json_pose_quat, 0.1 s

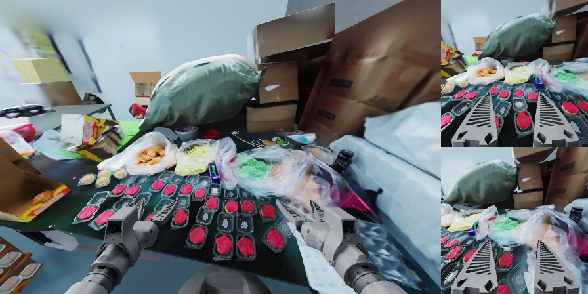R 343 -264 211, 93 -2 -37, -2 -100 -1, 119. L 348 259 214, 93 -1 -35, -1 -100 -2, 119. Base. Camera 48 26 657, 84 -1 -54, -1 -100 0
{"right": {"position": [0.343, -0.264, 0.211], "rotation": [0.003, 0.827, -0.010, 0.562], "gripper": 0.119}, "left": {"position": [0.348, 0.259, 0.214], "rotation": [0.003, -0.823, 0.011, -0.568], "gripper": 0.119}, "base": [0.000, 0.000, 0.000]}

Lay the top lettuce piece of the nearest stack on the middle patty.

{"base": [0.009, 0.005, -0.003]}
